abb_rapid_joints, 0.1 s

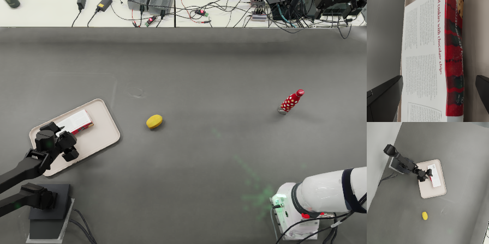R joints -16 65 13 11 -12 56, 284 -41 69, 77 1 -64, -58 -41 -70, 66. Camera -71 -558 1032, 40 -1 -92, -1 -100 1
MoveAbsJ [-15.8,64.9,13.2,10.7,-12.4,55.7], vmax, fine, tool0;
g_MoveTo 66.0;

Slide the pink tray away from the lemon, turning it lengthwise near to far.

MoveAbsJ [-16.4,61.9,14.8,5.9,-12.8,55.3], vmax, fine, tool0;
g_MoveTo 62.3;
